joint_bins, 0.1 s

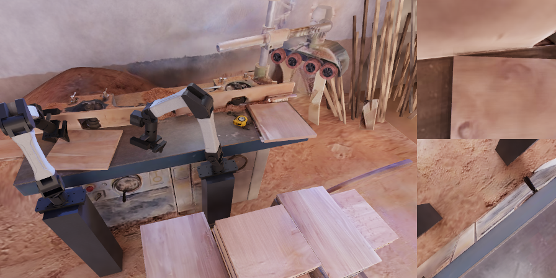R joints 60 100 70 -52 -12 -82, 173 -73 64, -12 21 -97, 61 79 10, 74. L joints 15 113 74 -29 19 24, 400 428 22, 42 -22 -88, -24 -96 13, 74. Camera -708 -130 927, 70 -18 -69, -25 -97 0

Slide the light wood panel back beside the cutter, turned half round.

126 129 128 129 128 124 251 120 125 125 130 125 121 251
